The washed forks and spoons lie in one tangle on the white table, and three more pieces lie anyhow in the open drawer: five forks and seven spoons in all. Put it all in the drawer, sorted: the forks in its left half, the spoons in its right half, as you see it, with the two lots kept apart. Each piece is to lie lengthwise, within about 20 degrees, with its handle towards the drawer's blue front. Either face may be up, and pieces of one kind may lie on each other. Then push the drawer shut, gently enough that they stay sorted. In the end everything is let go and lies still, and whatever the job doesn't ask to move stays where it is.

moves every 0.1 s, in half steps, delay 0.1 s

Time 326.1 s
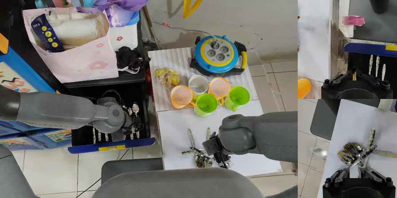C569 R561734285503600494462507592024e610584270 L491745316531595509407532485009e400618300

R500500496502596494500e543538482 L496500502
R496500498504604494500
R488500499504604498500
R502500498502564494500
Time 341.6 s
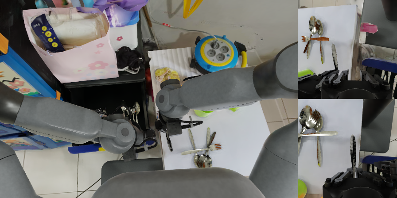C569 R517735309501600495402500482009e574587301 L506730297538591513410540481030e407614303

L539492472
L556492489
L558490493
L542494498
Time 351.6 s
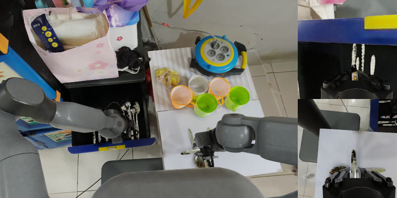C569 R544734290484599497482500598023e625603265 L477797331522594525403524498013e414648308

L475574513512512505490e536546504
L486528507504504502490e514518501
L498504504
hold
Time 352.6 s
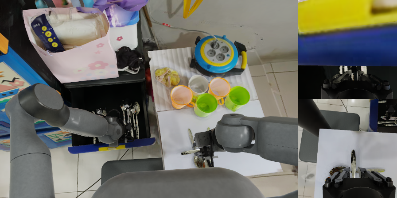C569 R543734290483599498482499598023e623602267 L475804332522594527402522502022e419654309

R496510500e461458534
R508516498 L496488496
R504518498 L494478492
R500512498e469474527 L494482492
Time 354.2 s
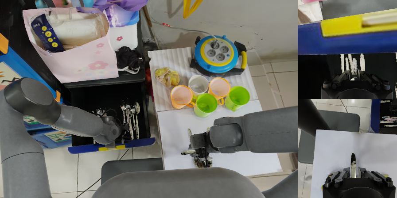C569 R542741289483599497481500598023e607591282 L473793329522594527403522502022e415645309

R502504500 L496490494
R502504502e484492509 L496490494
R502504502e482490511 L496492494
R506506502 L496492494
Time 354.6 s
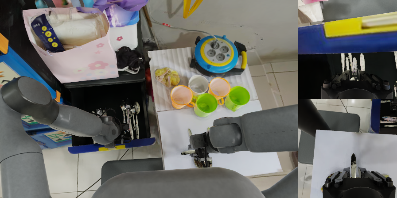C569 R541742290483599497481499598023e605590283 L473792329522594527403522502022e414644309

R504506500 L494492494
R502506500 L496490496
R500504502 L496490494
R500502502 L498494496
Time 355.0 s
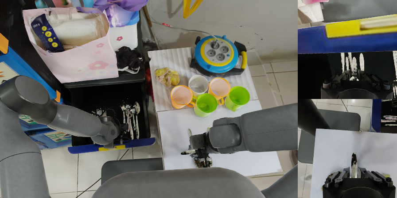C569 R541742289483599497481500598023e604590284 L472790328522594527403522502022e414642309

Re490494504 L496500496
Re490492502 L496500498
R504502500
R504502502
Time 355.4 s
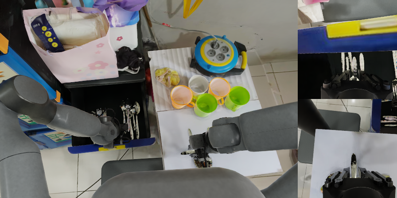C569 R541742290483599497481499598023e603590285 L472790328522594527403522502022e413642309

hold
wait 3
R502502498498500500477
R502502498498500500477
R502502500500500500487
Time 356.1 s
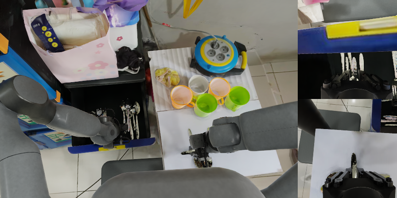C569 R542743289483599497481500598013e603589285 L472790328522594527403522502022e413642308

R502500500500500500488
R500500500500500500488
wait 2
R502490502
R504478502
R500470504502496500490
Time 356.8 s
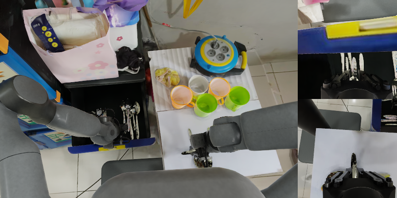C569 R542740290484599496481500598013e603587283 L472790328522594527403522502022e413642308

R494470504504494500490
R494470504506490498490
R494470502504490498490
R494470504504490500490
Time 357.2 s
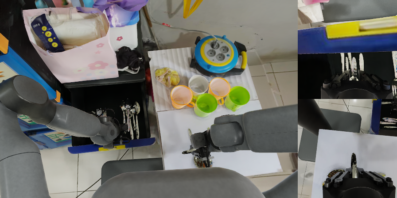C569 R541735290485599497475499597013e601583280 L472790328522594527403522502022e413642308

R484482509508482498490
R476494507510476496490
R474498501508476496490
R474502499506476494490e447488532
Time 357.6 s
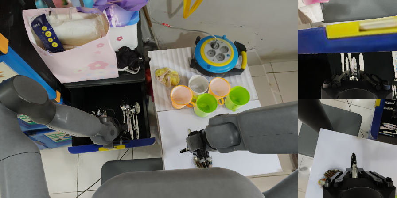C569 R537733291487599501461494592013e595580282 L472790328522594527403522502022e413642308

R472502503508474494490e438486537
R476504501506474494490
R478504499506476494490
R478502501506478494490
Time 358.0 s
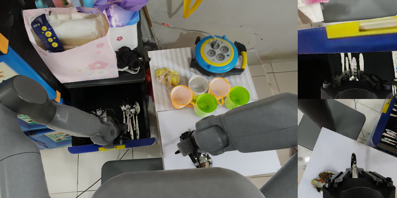C569 R532734292491600504447492584013e586578287 L472790328522594527403522502022e413642308

R478502501506478496490
R482502501504482496490
R484502501504484496490e449488512
R484502503504484496490e450488510
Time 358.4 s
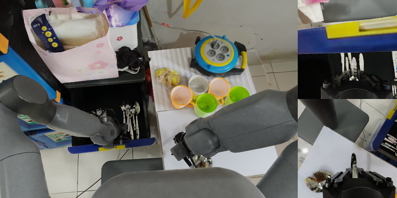C569 R529734292493600506437491578013e579578291 L472790328522594527403522502022e413642308

R486502505504486496490
R486502505504488498490
R488500503504488498490
R488500503504490498490
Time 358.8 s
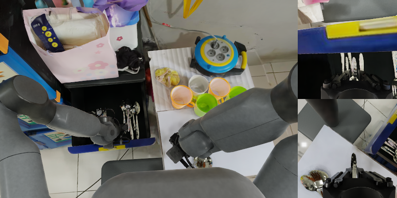C569 R527734293495600507431491572013e573576292 L472790328522594527403522502022e413642308

R490500502502492498490
R490500502502492498490
R490500504502490498490
R488502503502490498490
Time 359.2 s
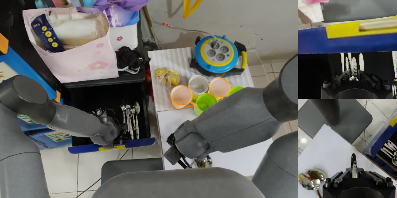C569 R525734293496600508427491567013e569577294 L472790328522594527403522502022e413642308

R488502503502490498490e494510510
R488500503502490496490e498510510
R486500503502492498490
R486500503504490500490
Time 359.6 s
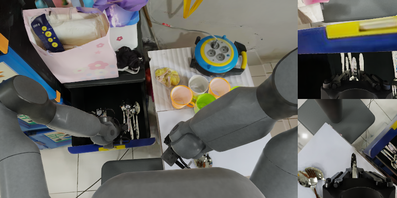C569 R523735294497600509422492563013e567577295 L472790328522594527403522502022e413642308

R488502503504490498490
R492500500502492498490
R496500500502450494490e484494497
R498500502502406490490e473484489
